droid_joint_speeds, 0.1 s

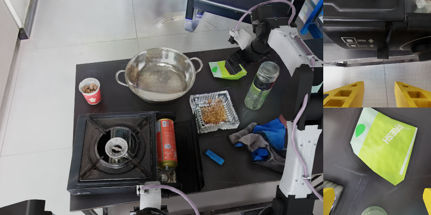R joints -7 128 118 -59 -6 -28, 518 -343 120, 36 7 -93, 37 -92 7, 94. L joints -92 85 42 -43 -35 -84, 87 63 50, 57 -8 -82, -12 -99 1, 32. Camera -88 66 826, 55 -10 -83, -18 -98 0

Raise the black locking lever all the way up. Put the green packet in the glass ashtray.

[-0.05, 0.06, 0.00, 0.07, 0.00, -0.06, 0.00, 0.03, 0.13, -0.09, 0.27, 0.01, 0.04, 0.67]
